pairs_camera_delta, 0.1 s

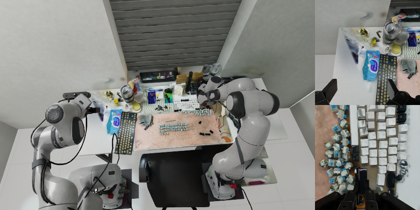R 393 -3 1437, 2 47 88, -1 -88 47, 11. L -385 31 971, -2 -1 100, 100 -6 2, 88. Camera 1320, -2 -47 -88

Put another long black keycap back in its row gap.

R: position x=+0 y=+2 z=+21 rotation rx=-0.3 ry=-0.3 rz=-0.9 grip=-11
